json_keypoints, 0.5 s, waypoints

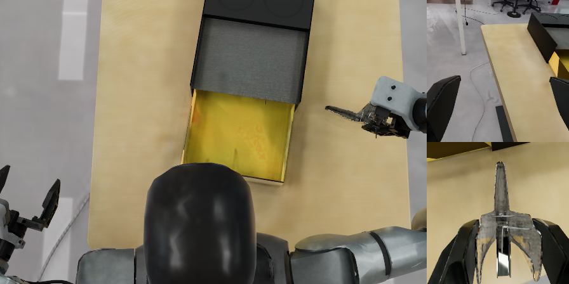R 261 -294 102, 20 52 -83, 91 -41 -3, 44. L 153 285 187, 91 -33 -26, -32 -94 8, 82. Camera 29 0 1027, 20 -1 -98, -4 -100 0
{"right": {"points": [236.0, -356.2, 201.8, 231.2, -280.9, 103.0, 289.9, -307.6, 100.9]}, "left": {"points": [44.4, 324.2, 218.7, 137.2, 236.7, 191.3, 169.7, 332.9, 183.6]}}

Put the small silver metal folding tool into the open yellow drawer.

{"right": {"points": [238.2, -345.7, 244.9, 256.1, -278.6, 146.5, 274.4, -286.8, 146.3]}}
